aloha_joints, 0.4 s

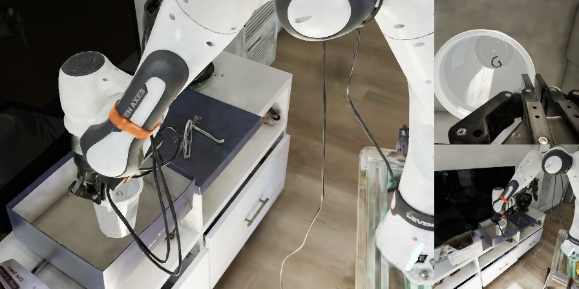R joints 19 33 -16 -117 11 155 15, 617 29 664, 10 -3 -99, 31 95 0, 8. Camera 218 695 1490, 16 -72 -68, -98 -22 0
[0.340, 0.574, -0.277, -2.041, 0.196, 2.702, 0.270, 0.10]

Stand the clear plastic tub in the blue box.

[0.331, 0.597, -0.276, -2.007, 0.198, 2.689, 0.268, 0.00]
